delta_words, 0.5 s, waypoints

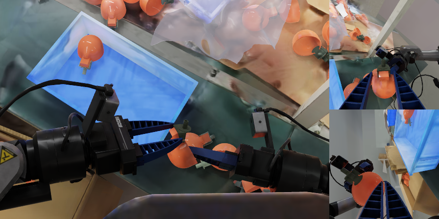R 47 764 150, -96 4 27, 4 100 1, 3. L 10 700 167, 95 21 22, 30 -59 -75, 41. Camera 930, 0 96 29, 100 0 0

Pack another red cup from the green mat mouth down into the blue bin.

R right 0 close 3 L right 12 down 2 away 2 tipaway 0 close 41
